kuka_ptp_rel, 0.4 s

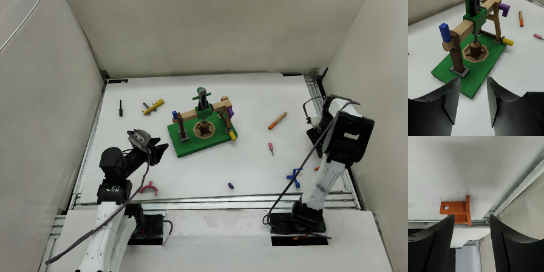R joints -23 119 86 -66 10 -33, 276 -470 53, -20 -11 -97, 21 -97 7, 46. L joints -3 28 22 0 37 3, 239 195 235, 78 -62 -8, -63 -78 1, 36. Camera -191 23 964, 53 2 -85, -1 -100 -3

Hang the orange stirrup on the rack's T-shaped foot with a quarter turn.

R: PTP_REL {A1 0.06, A2 -0.28, A3 -0.28, A4 0.16, A5 -0.09, A6 -0.06}
R: GRIP(46.1)
L: GRIP(35.4)
